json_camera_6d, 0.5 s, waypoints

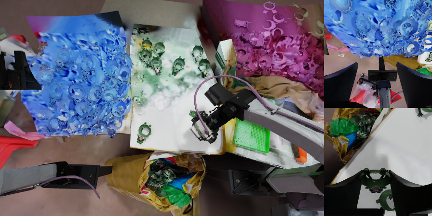R 149 109 614, -61 62 49, -59 -77 25, 57. L -430 -70 445, 1 -11 99, 100 1 -1, 87. Camera 705, 0 -34 -94
{"right": {"position": [0.149, 0.109, 0.614], "rotation": [-0.533, 0.141, -0.834, -0.587, -0.771, 0.245], "gripper": 0.057}, "left": {"position": [-0.430, -0.070, 0.445], "rotation": [0.006, -0.994, -0.113, 1.000, 0.007, -0.005], "gripper": 0.087}}

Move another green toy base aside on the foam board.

{"right": {"position": [0.154, 0.129, 0.637], "rotation": [-0.538, 0.082, -0.839, -0.580, -0.758, 0.298], "gripper": 0.042}, "left": {"position": [-0.430, -0.070, 0.445], "rotation": [0.006, -0.993, -0.114, 1.000, 0.007, -0.005], "gripper": 0.087}}
